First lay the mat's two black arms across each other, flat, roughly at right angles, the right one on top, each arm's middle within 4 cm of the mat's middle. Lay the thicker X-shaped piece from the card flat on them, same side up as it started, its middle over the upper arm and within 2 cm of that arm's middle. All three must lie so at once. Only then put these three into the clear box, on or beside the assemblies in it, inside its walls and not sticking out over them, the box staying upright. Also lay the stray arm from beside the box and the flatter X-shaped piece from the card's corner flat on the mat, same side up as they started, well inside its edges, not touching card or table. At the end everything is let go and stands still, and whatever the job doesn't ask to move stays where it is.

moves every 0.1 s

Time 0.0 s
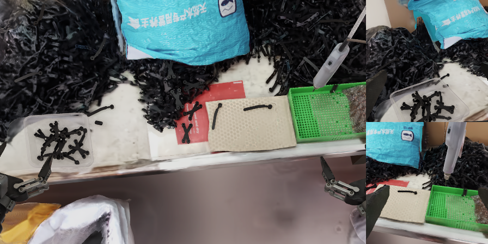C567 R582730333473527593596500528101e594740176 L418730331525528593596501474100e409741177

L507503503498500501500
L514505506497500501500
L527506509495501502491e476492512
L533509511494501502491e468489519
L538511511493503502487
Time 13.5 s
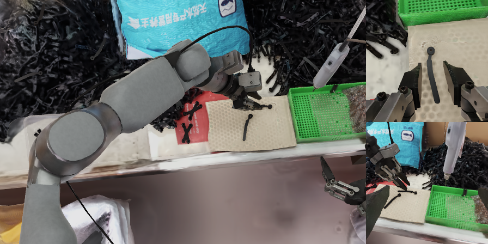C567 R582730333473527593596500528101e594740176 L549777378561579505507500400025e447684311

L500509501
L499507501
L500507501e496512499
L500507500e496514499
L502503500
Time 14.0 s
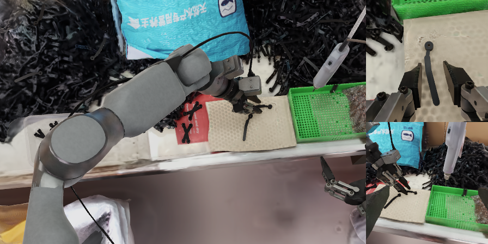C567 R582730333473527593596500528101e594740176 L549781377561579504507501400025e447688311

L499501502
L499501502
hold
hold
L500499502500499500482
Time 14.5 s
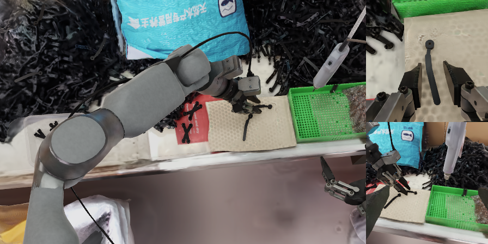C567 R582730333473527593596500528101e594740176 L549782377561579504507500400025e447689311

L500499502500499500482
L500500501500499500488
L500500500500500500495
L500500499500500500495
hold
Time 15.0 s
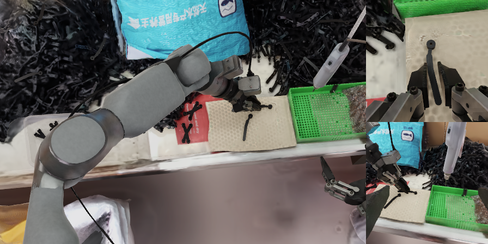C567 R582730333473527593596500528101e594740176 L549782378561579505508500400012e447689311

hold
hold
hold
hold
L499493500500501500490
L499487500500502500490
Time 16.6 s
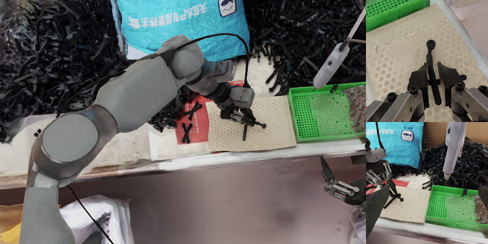C567 R582730333473527593596500528101e594740176 L544777364559579484473501404012e445687311

L497505497500503501490e499510499
L500504495499503499490
L500506497500503499490
L500506497
L500505498
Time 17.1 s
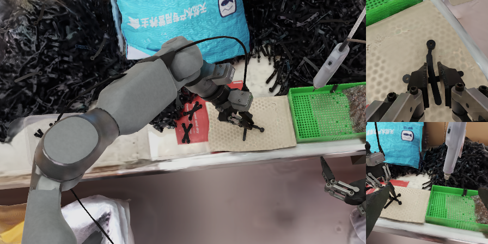C567 R582730333473527593596500528101e594740176 L543779363558579481468501405012e445691310

L500505499
L500504499
L500503499
L500502499500501501514
L500502499500501501514
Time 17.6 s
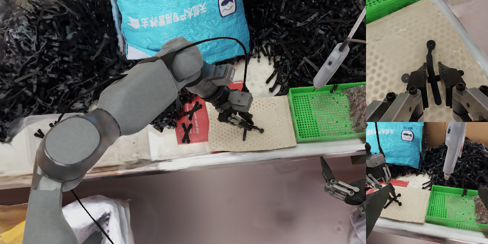C567 R582730333473527593596500528101e594740176 L543780362558579481468500405013e446692310

L500501499501501500512e500505499
Le499505499
hold
hold
hold
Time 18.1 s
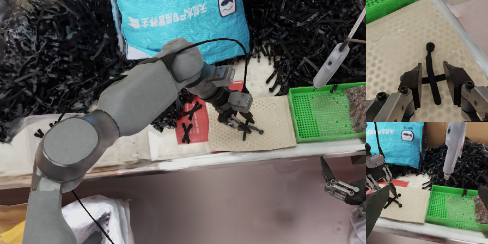C567 R582730333473527593596500528101e594740176 L543780362558579481468501405025e445692310

hold
hold
hold
hold
hold
L499494500500499500500
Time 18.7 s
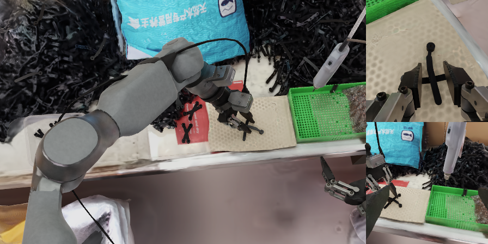C567 R582730333473527593596500528101e594740176 L543780362558579481467501405025e445693310

L499487501500497501500
L493484506501490502500
L488484508502485502500
L482491507502484503500
L482496506502485503500e465501494
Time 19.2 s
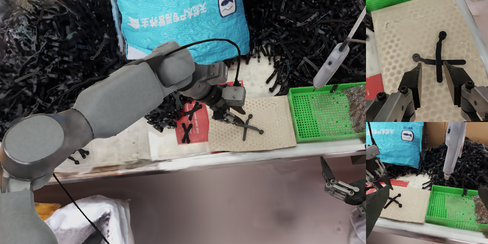C567 R582730333473527593596500528101e594740176 L537776366556582495488502401025e432687310

L482498506501485503500e470505494
L482499507501484503500
L483499507501483503500
L483500506500484503500
L482500507500484503505
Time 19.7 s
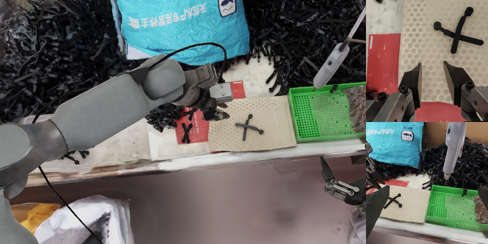C567 R582730333473527593596500528101e594740176 L525776372548587515522505403026e419688306

L482500509500483503505e488493497
L482500508500484503505e494479500
L478502510500484505500
L475503512500484506500
L477503511500485505500e506472502
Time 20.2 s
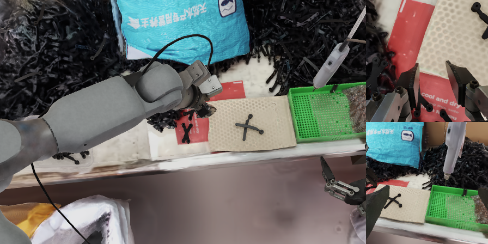C567 R582730333473527593596500528101e594740176 L516777376537589526549505413031e417681306

L486501507500491504500e507477502
L490503505500493503500
L490504506500491502500
L490505505499492502500e507490502
L493504504499494502500e509485502
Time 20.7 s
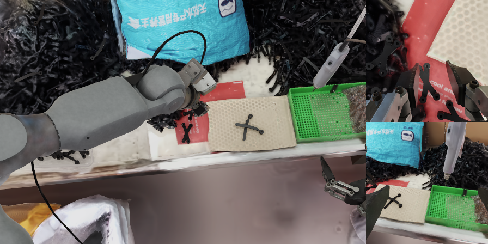C567 R582730333473527593596500528101e594740176 L510779379528591530563506423031e420675307

L493501506501496502500
L494502505501496501500
L494504504500495501500e510487502
L495506503499494501500e513484502
L492504506501495503500
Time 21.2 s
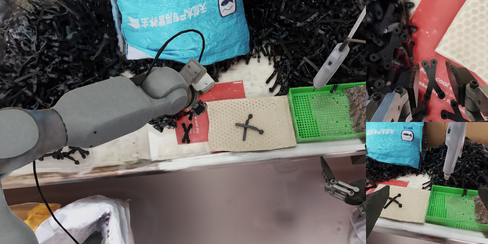C567 R582730333473527593596500528101e594740176 L508781380523592531569507428031e423670307

L494502505501497501500
L499500502e504495500
Le504495500
hold
hold
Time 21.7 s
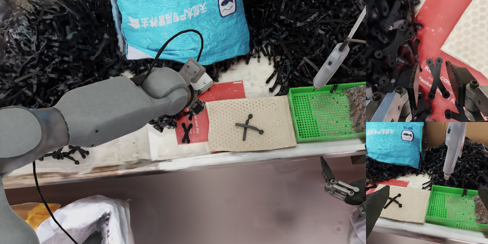C567 R582730333473527593596500528101e594740176 L507781381522592533570508430031e425669308

hold
L501504501
L502507501
L502509500e512495502
L501508500e513492502
L498507501
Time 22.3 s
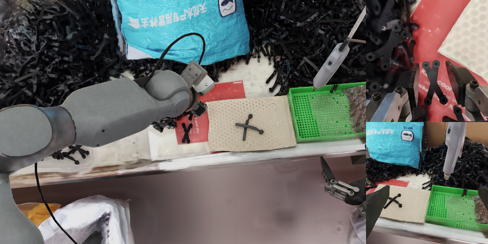C567 R582730333473527593596500528101e594740176 L508784381522592533570508430031e428668308

L498507502
L500505500
L500504500e508496501
L500504500e508494501
L498502501
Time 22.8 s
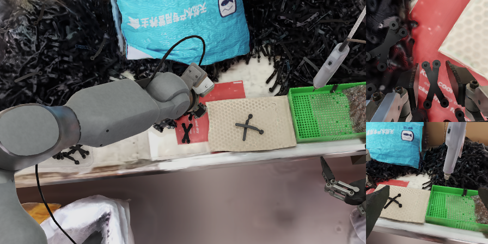C567 R582730333473527593596500528101e594740176 L508786381522592533570508430031e430667309

L498500501
L500499501500500500482
L500500501500500500482
L500500500500500500487
L500500500500500500491
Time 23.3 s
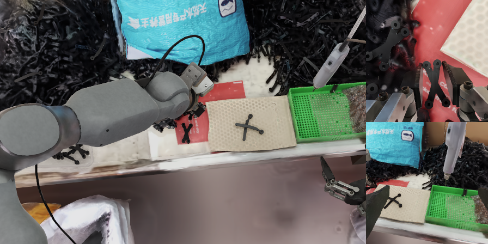C567 R582730333473527593596500528101e594740176 L508786381522592533571508430023e431667309

L500500500500500500491
L500500500500500500491
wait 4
L500493500
L500486500
L501476499499497500490
L503470498499495499490
L514474493500495499490
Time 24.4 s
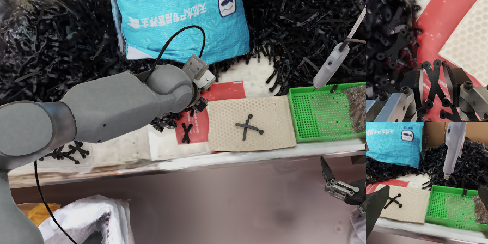C567 R582730333473527593596500528101e594740176 L508778381521592533573507432023e430662308

L521483487499494499490
L528493480498495499490
L529497481499495499490e516498502
L529498481499495498490
L528498481499495498490
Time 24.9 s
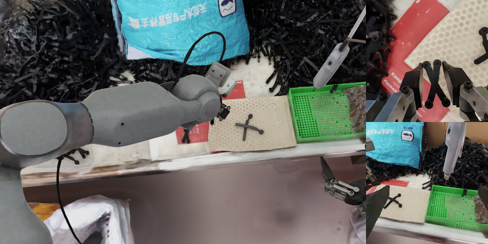C567 R582730333473527593596500528101e594740176 L521774373519592533582504442023e436660309

L528499482499494498490
L527501481499495499490
L518501487e505514503
L515501490499498499490e500517503
L514502490499496498490
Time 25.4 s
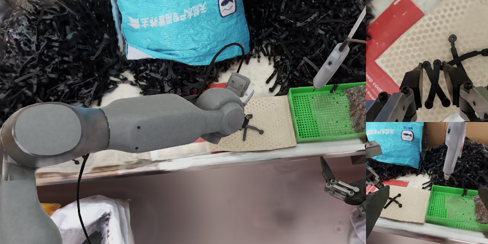C567 R582730333473527593596500528101e594740176 L531774367517592534586503449023e441665310

L515501491499497498490
L513501491499498499490
L508501495e499516502
L506501496e497519502
L506502496499498499490
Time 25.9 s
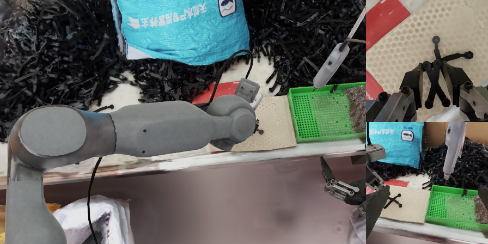C567 R582730333473527593596500528101e594740176 L536775364517592534588501452023e442670311

L506501496
L508501496
L507501496500498499490e501514501
L505501497e498516501
L503501498
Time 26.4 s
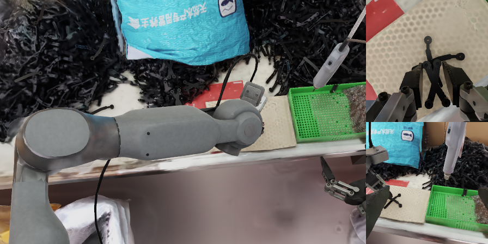C567 R582730333473527593596500528101e594740176 L539775362517592534589501454023e443674311

hold
hold
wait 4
L503502505
L505503510
L507502511
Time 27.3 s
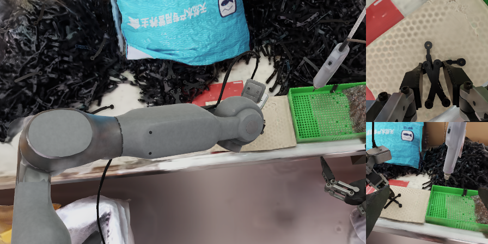C567 R582730333473527593596500528101e594740176 L540776365517592534589500454023e444675311

L505504509
L504505506e504510500
L502506505e503511500
L504506504
L503503504
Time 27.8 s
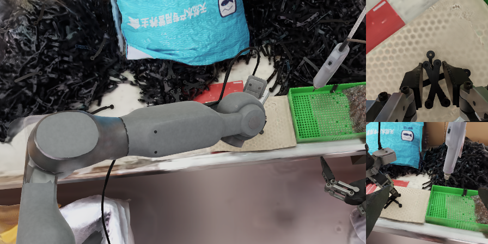C567 R582730333473527593596500528101e594740176 L541778368517592534589501454023e446679311

L503503501
L501504501
L501504500
L501502500
L501501500500500500516
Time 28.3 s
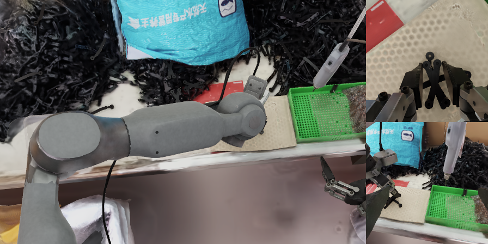C567 R582730333473527593596500528101e594740176 L542779368517592534589500454024e447679311

L501501500500500500516
L500501500500500500512
hold
hold
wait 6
L500494500
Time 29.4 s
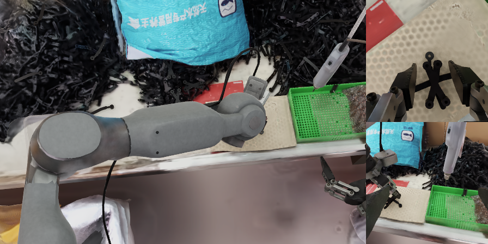C567 R582730333473527593596500528101e594740176 L542779368517592534589500454037e447679311

L500489500
L501484500
L500483500
L500489501
L499495501
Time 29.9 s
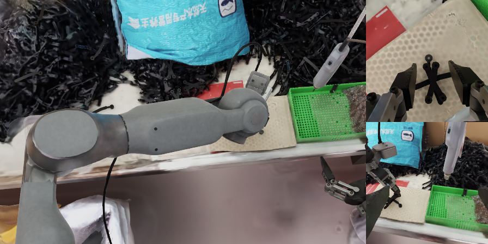C567 R582730333473527593596500528101e594740176 L542774368517592534589500454037e446676311

L499498500
hold
hold
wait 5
L498501496
L496503492500498500500
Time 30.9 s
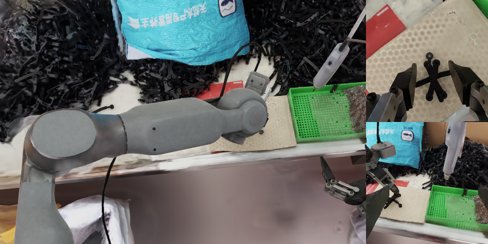C567 R582730333473527593596500528101e594740176 L541774367517592534589500454037e446676311

L496506492500497500495
L498509492500498500495
L497510494499498500500
L497509495499498500500
L497509498e498514500
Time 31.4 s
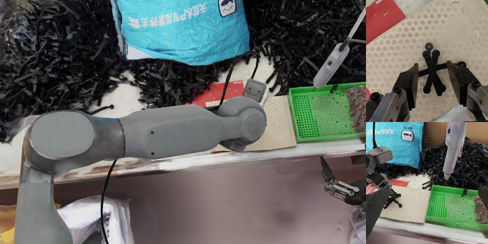C567 R582730333473527593596500528101e594740176 L540776365516592535591500458033e445678311

L499510498e498516500
L500509498
L501505499
L500504501
L500503501
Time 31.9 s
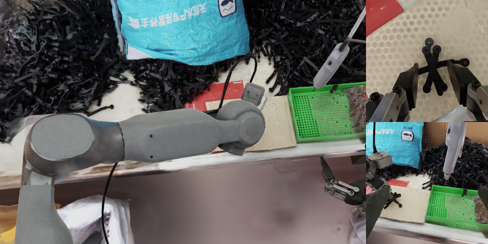C567 R582730333473527593596500528101e594740176 L540779364516593534591500458033e444682311

L500502501
L501501500501499500482
L501501500501499500482
L501502499500500501488
L500501499500500501491
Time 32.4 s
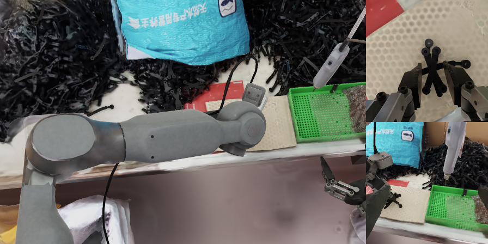C567 R582730333473527593596500528101e594740176 L540779364515592535591500459025e444682311

L499501500500500500491
L499501500500500500491
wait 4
L499492500
L498484500500501500490
L486482499500504499490
L475485499500506499490
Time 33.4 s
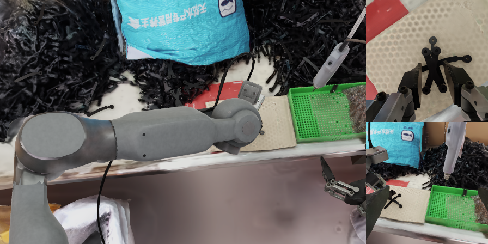C567 R582730333473527593596500528101e594740176 L536775364517592534590500456025e439679311

L467492498500507500490
L467495496500507500490
L466497495500507500490
L466497496500507500490
L466498495500507500490
